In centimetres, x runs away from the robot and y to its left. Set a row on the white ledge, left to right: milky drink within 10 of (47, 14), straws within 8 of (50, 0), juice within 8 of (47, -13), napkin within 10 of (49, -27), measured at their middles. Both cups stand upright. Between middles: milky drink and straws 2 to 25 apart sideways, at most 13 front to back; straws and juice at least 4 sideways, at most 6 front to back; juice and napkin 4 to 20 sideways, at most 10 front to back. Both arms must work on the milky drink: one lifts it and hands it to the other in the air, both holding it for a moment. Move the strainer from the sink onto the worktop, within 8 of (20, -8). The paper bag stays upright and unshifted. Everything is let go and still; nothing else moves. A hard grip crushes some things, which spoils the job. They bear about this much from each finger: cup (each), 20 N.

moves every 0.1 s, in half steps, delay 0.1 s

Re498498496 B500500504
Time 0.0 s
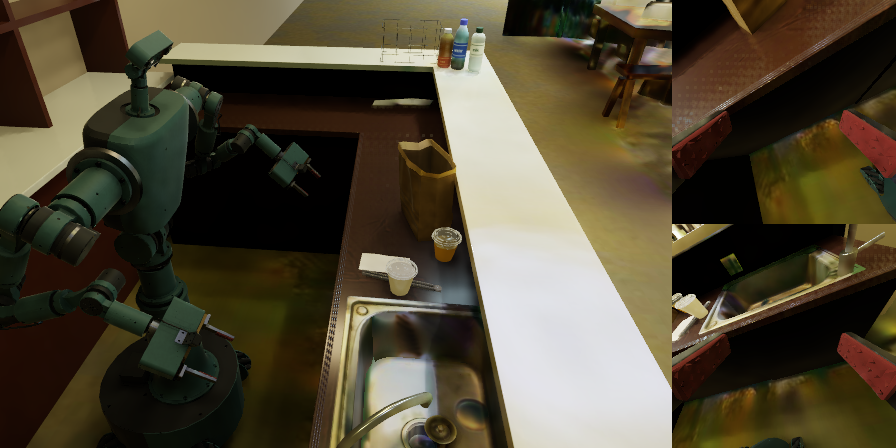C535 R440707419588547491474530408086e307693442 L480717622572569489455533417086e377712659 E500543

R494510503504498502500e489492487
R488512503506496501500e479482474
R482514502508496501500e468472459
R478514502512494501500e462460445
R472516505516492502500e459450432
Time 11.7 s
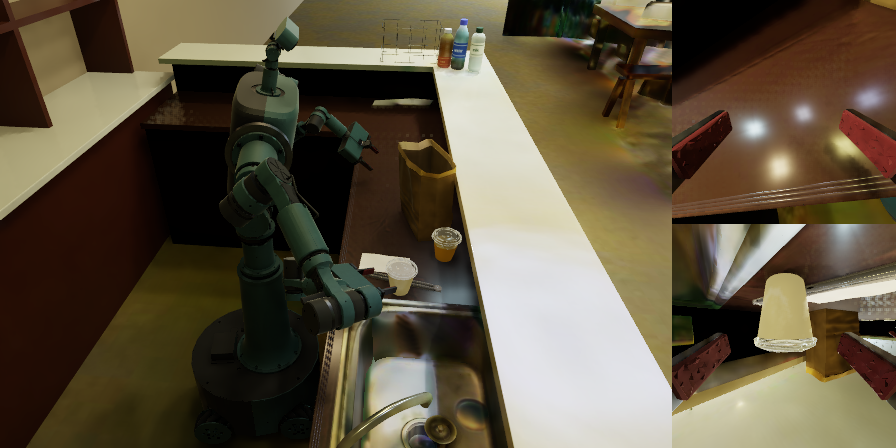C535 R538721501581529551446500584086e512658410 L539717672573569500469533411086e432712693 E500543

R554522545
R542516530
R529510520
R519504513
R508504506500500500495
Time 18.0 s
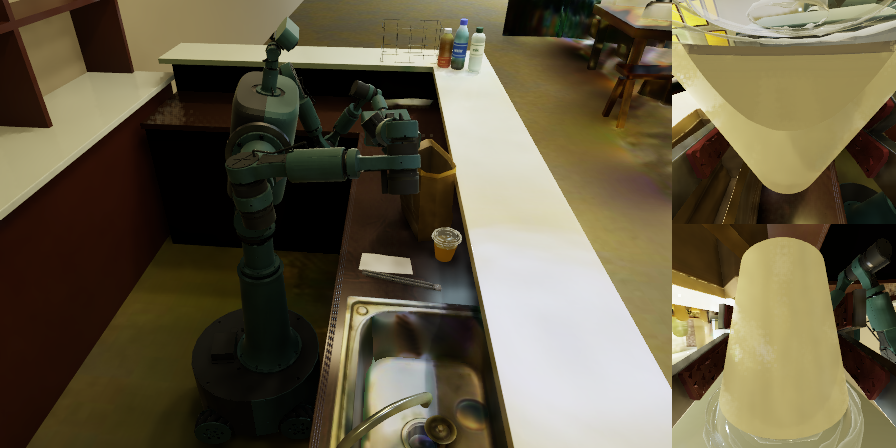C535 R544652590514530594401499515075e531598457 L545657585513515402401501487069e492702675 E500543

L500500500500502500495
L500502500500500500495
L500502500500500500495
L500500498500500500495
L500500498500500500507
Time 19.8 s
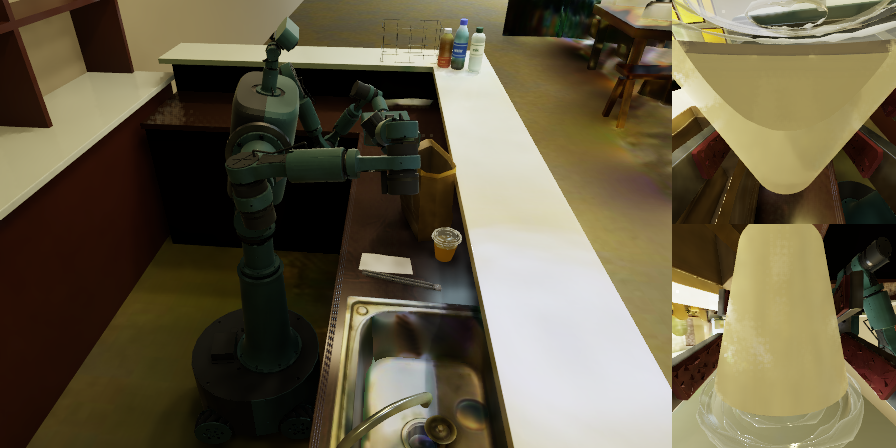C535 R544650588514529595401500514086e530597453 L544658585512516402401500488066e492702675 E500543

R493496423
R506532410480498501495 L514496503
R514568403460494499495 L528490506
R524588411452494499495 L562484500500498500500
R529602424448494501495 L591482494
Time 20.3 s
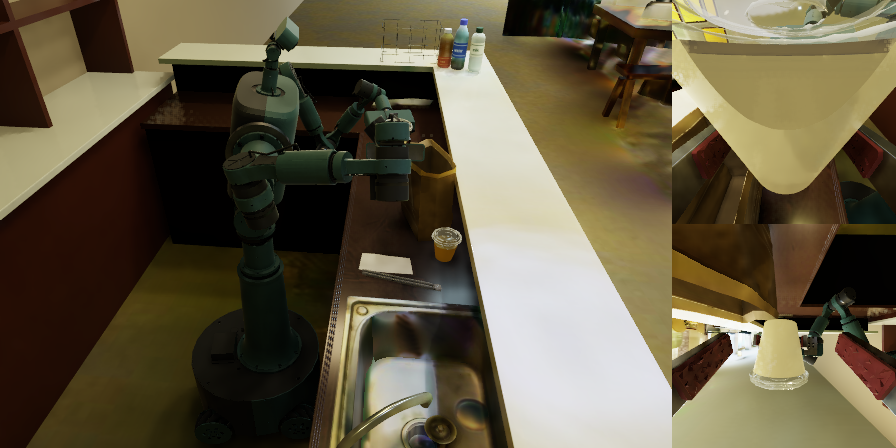C535 R545663565510552585401503510080e524591443 L552657585512516402401499487066e497698674 E500543

R527604422452496501495 L613484493500494498500
R523602417458498503495 L627488492500492498500
R519600415464502506495 L630496496500490500500
R520598413468504506495 L630498500500488500500
R519602417470504506495 L630500502500486500500
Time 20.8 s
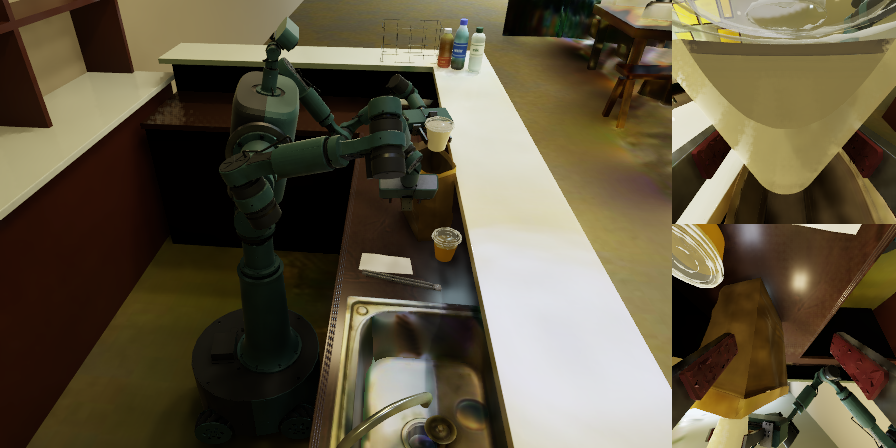C535 R552691542507581559400503508072e523586451 L586656585521517404402500479066e511683668 E500543

R519606423470504506495 L628500506500486500500
R518602443474502506495 L624516506500486500500
R518596463480500505495e534546540 L618526503498486498500
R511568481486500503495 L582538497498490500500
R504542492492500501495 L550540495
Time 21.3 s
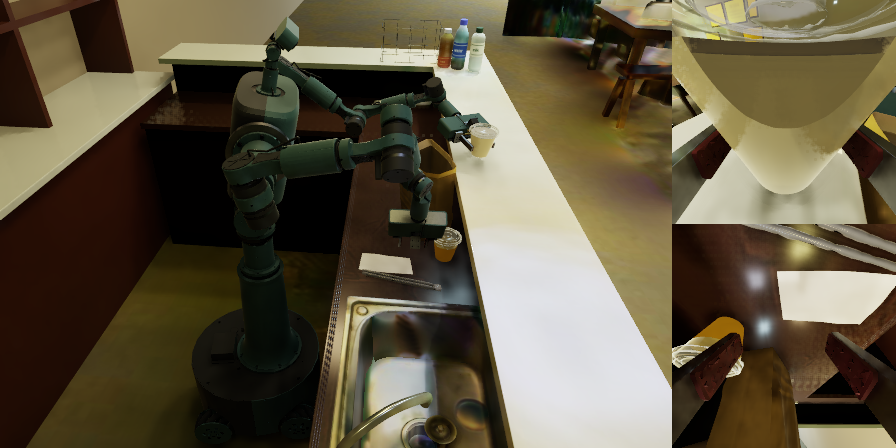C535 R557717528504592539401500510064e529593460 L619665586533516407406500467066e522664662 E500543

R502520498496500500495 L524536496
R500506498498500500495 L506522494e500498496
R500500500500500500495 L500520496e496512498
R500500500500500500495 L498516498e496516500
R500500500500500500495 L498506498e496516502
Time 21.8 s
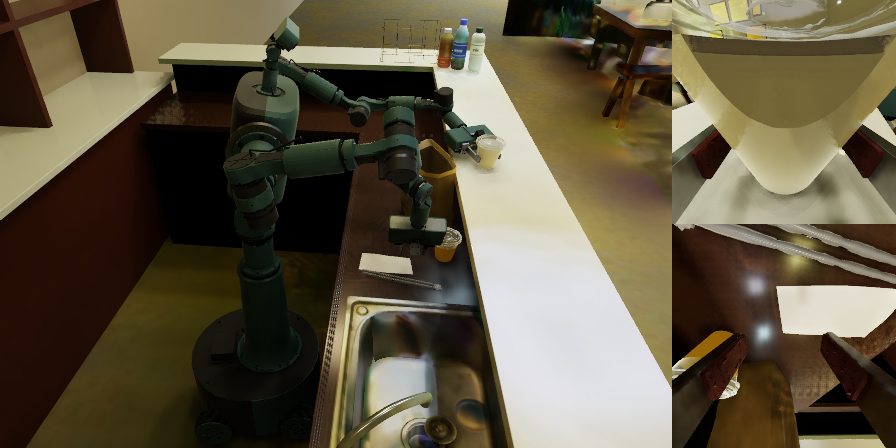C535 R557719528503593538401499510055e530595463 L621671585533516407406499466066e524658659 E500543

R500500500500500500495 Le496514502
R500500500500500500495 Le496512500
R500500500500500500495 Le496512500
R500500500500500500495 Le496512502
R500500500500500500495 Le496512502
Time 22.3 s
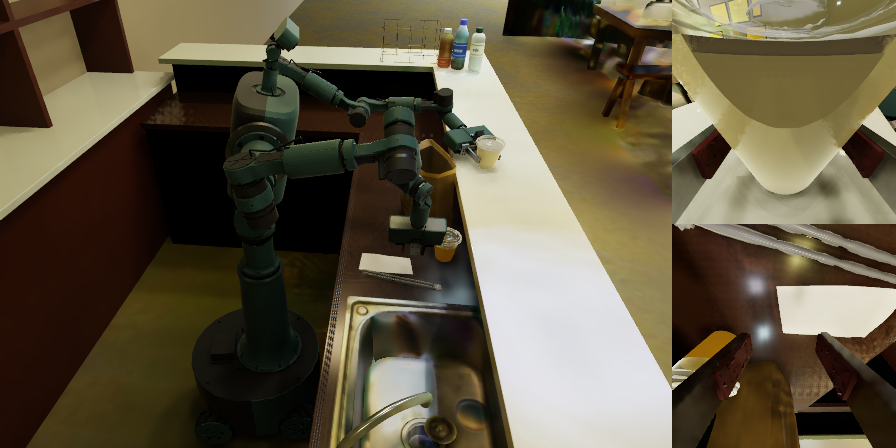C535 R557719528503593538401499510048e530595463 L621671585533516407406500467066e524658659 E500543

R500500500500500500495 Le496512500
R500500500500500500495 Le496512502
R500498500500500500495 Le496512502
Le496512500
Le496512500
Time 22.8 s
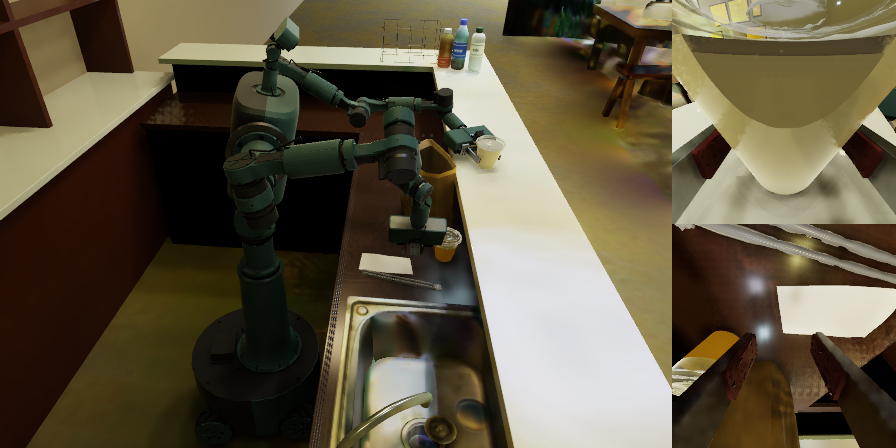C535 R557719528503593538401500510041e530595463 L621671585533516407406500467066e524658659 E500543

Le496512502
Le496510502
R502510504 L500500500500498500520e496512500
R504522506 L500500500500498500520e496510502
R503542510 L500502500500500498508
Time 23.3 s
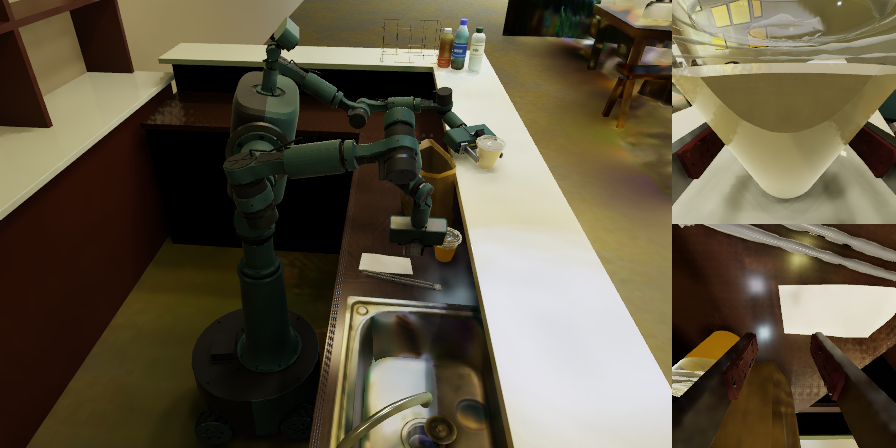C535 R557721529503593538401500510041e532597464 L621670584534515407406500466086e523660660 E500543

R505556514
R503550516 L495496512
R501538514 L493494524
R501526510 L483490551
R500520508 L473484572
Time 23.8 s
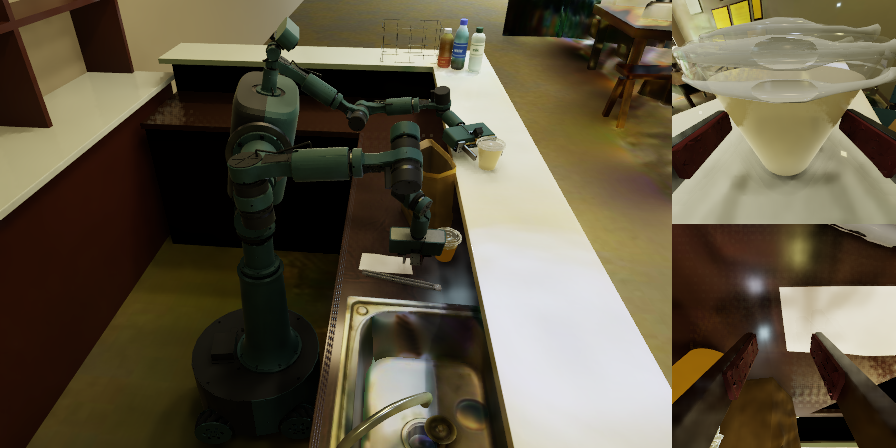C535 R558732532504593538401500510041e535605469 L619668589533515407406500466086e522664664 E500543

R500512506 L471472580
R500508504 L469458582
R500504502500502500495 L478466559
R500500500500502500495 L488476531
R500500498500500500489 L493490512
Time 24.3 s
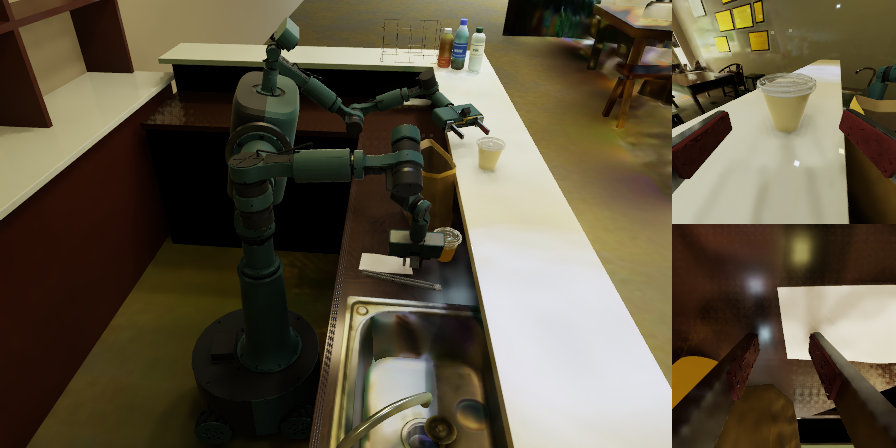C535 R558735533504593538401500511037e536607470 L613659607534515407406501466086e518670674 E500543

R500500500500500500489
R500500500500500500489
R500500500500500500489
R500500500500500500489
R500500500500500500490
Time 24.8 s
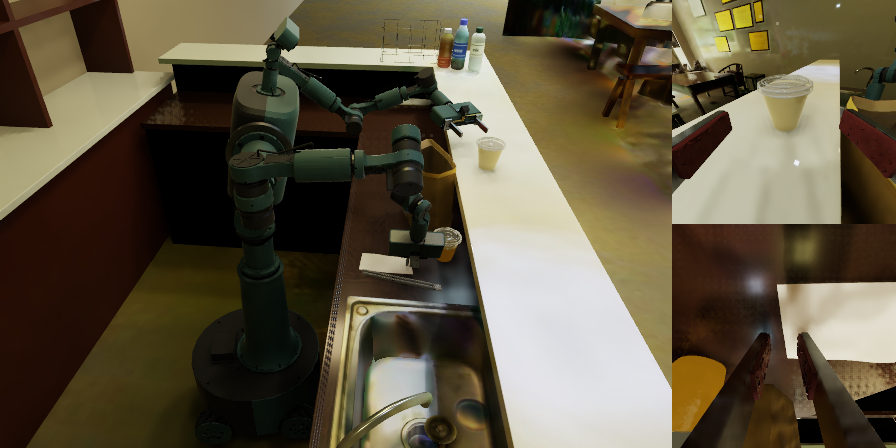C535 R558735534504593538401500511016e536607471 L612659608534515407406501466086e518670675 E500543

R500500500500500500492
R500500500500500500494
R500500500500500500495
R500500500500500500495
R500500500500500500495
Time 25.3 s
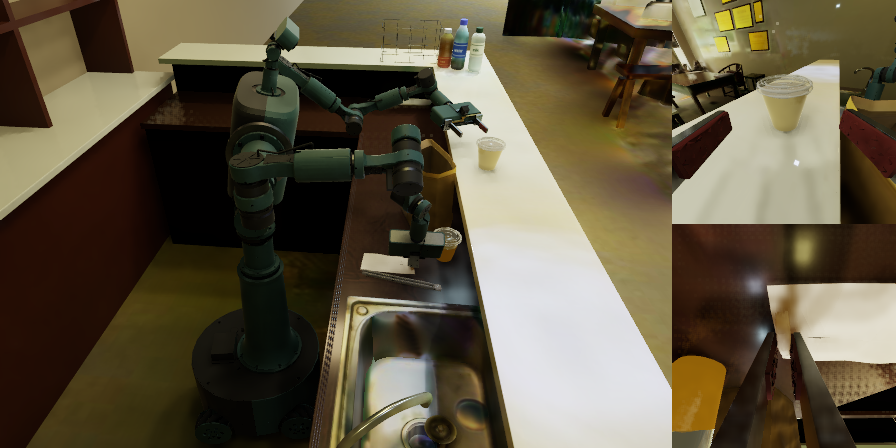C535 R558735534504593538401500511008e535606471 L612659608534515407406501466086e518671675 E500543

R498488500500500500490
R496478502
R492456503
R488436503
R482406505
R478384505500502498493
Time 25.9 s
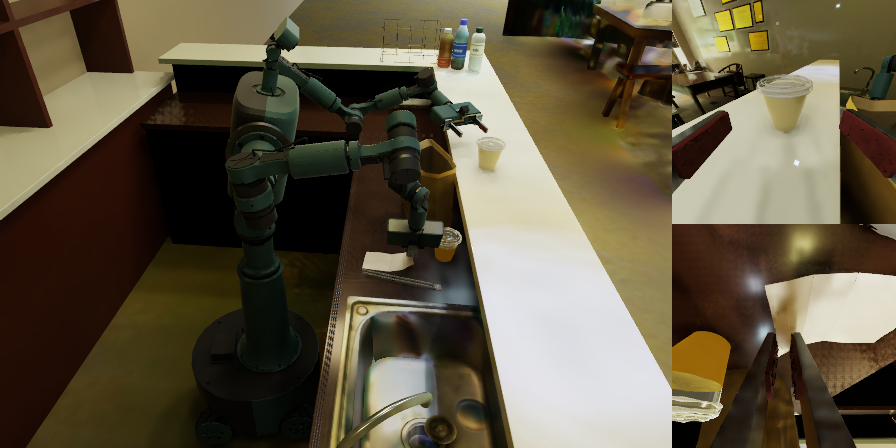C535 R555720534504593538401500511008e530595468 L612659608534515407406501466086e518671675 E500543

R488376493500508498493
R497374482500512498493
R517384459502522500493
R534394438502532500493
R547404425500538498493
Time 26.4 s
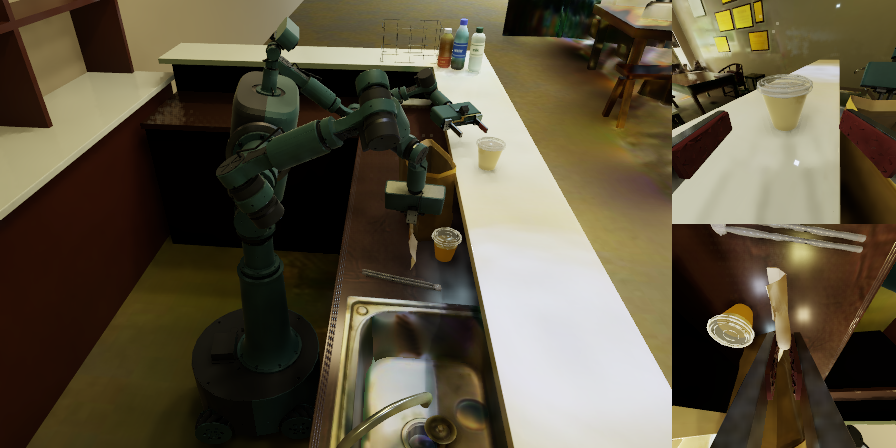C535 R557688526510592537404499528008e515575458 L612659608534515407406501466086e518671675 E500543

R555412421500540498493
R559406430500538500493
R558398442500536500493
R555392459500534498493
R554386471500530498493e474484494
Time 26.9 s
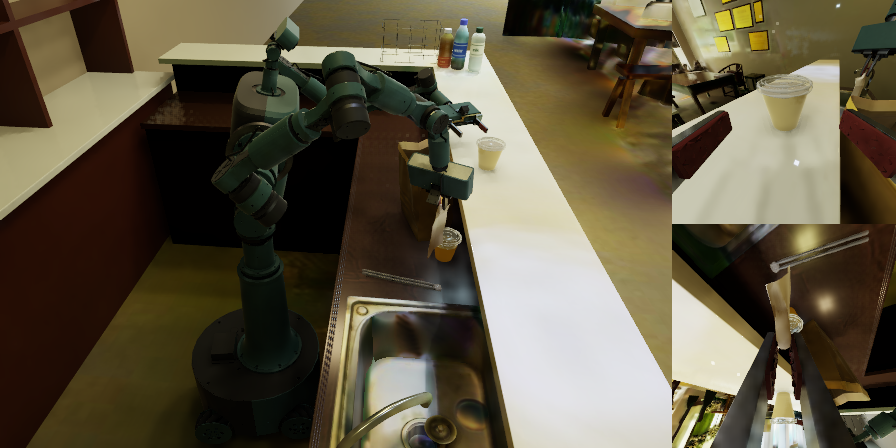C535 R572662508523592531420500560008e502566450 L612659608534515407406501466086e518671675 E500543

R553384481500528500493e488490501
R553382487500526500493
R558424470500522500493
R563468452500518500493
R554520441500508500493
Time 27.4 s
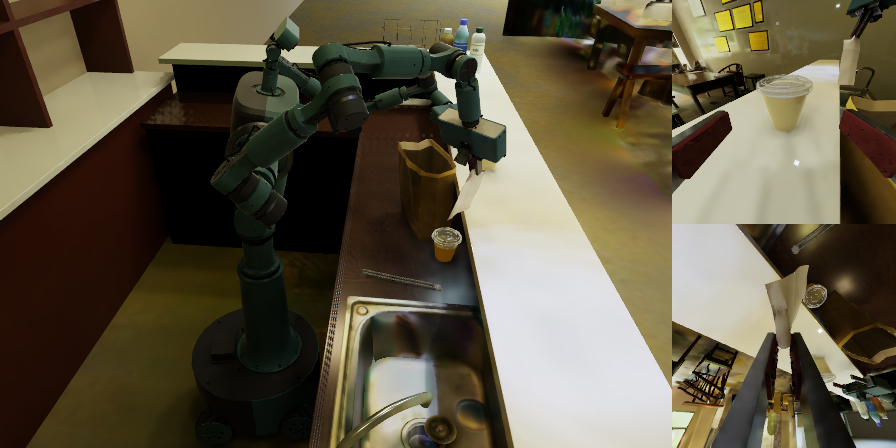C535 R588638501529592525436500577008e501565451 L612659608534515407406501466086e518671675 E500543

R546552439
R542564439
R544564439
R542566439
R542566439
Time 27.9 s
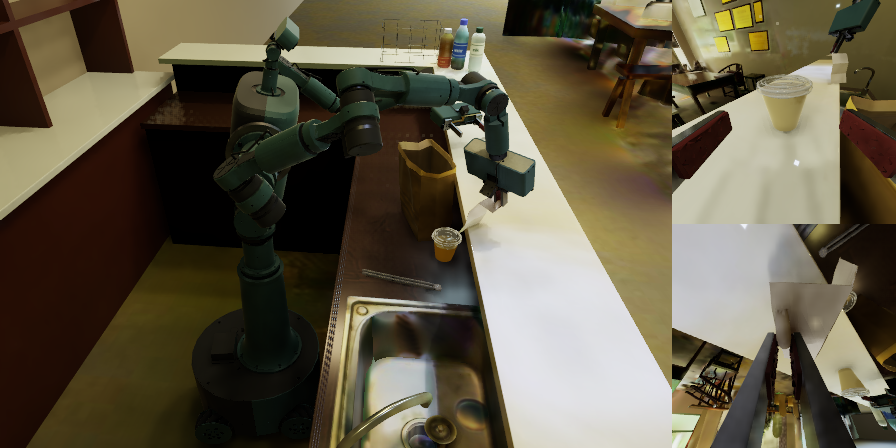C535 R600654484529592525436500577008e511574445 L612659608534515407406501466086e518671675 E500543

R542564439
R542564439
R542560439
R540558438
R531544454
